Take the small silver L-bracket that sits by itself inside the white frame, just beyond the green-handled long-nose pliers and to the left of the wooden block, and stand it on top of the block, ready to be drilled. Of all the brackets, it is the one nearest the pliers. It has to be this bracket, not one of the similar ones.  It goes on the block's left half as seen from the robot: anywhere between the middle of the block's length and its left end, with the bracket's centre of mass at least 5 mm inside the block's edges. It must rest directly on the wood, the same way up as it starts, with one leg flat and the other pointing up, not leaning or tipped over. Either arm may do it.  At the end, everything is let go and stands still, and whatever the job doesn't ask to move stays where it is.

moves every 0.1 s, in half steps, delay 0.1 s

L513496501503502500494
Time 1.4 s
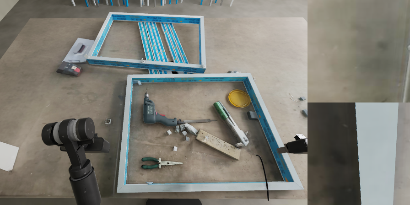C563 R650656270499600498600501498080e659635203 L438655270501600499600499500081e464632206

R496498502 L527494500503502500494
R496498502 L555490501504502498490
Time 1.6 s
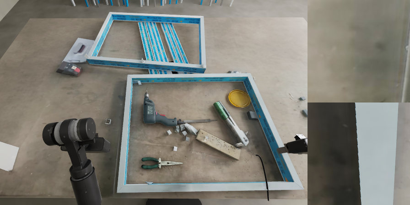C563 R650656270499600498600501498080e659635203 L440655270501600500600499499078e465632205

L581484503505504497492e513508485
L609486504507506498490e516512479
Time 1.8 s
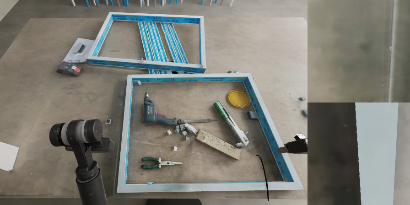C563 R650656270499600498600501498080e659635203 L449653271502600503600498498072e467632204

L616492505507508501492
L626498503508508500490
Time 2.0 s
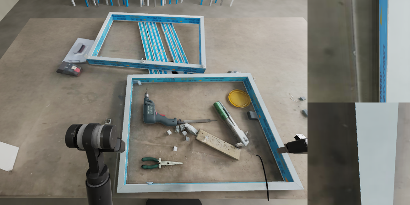C563 R650656270499600498600501498080e659635203 L460652272500600506600500496067e471633202

L631498504510508498491e535506475
L632502503508508497490e509510484
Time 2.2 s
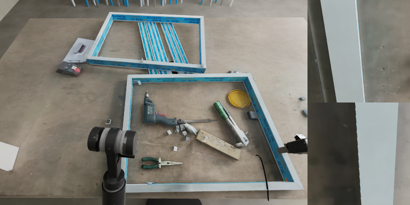C563 R650656270499600498600501498080e659635203 L475651273502600510600499493061e475633200

L623502503508510500492
L623504503508510500490
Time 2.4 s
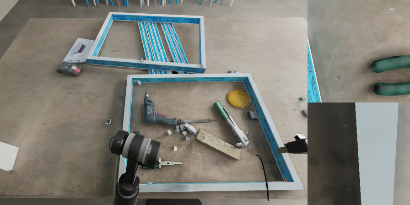C563 R650656270499600498600501498080e659635203 L487652274501599513599500490056e476634198

L626506503508508500491e500500506
L621518503508508500493e496498507
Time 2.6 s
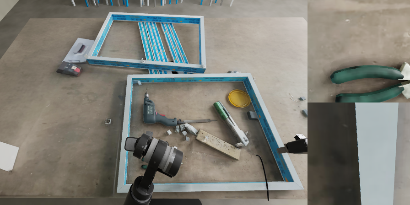C563 R650656270499600498600501498080e659635203 L502652274503599517599499488050e477634198

L614530505507508501495
L598536502504506501500
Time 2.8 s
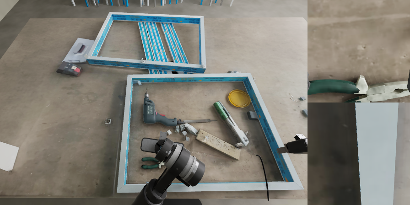C563 R650656270499600498600501498080e659635203 L513656275502598520599501485048e478633199

L584538500504506498500e498496509
L554528500e484498515
